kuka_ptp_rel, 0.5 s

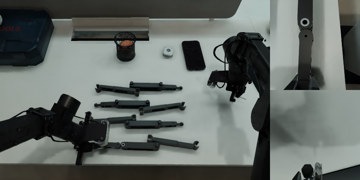R joints 0 134 117 -81 19 -63, 422 -366 45, -16 -34 -93, 90 -43 0, 12. L joints -20 86 38 -27 34 67, 215 123 29, -1 -59 -80, -100 1 1, 14. Camera 11 -12 724, 52 4 -85, 6 -100 -1

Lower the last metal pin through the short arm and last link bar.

R: GRIP(0.0)
L: PTP_REL {A1 -0.97, A2 0.45, A3 -0.11, A4 1.23, A5 -0.27, A6 -1.14}
L: GRIP(0.0)
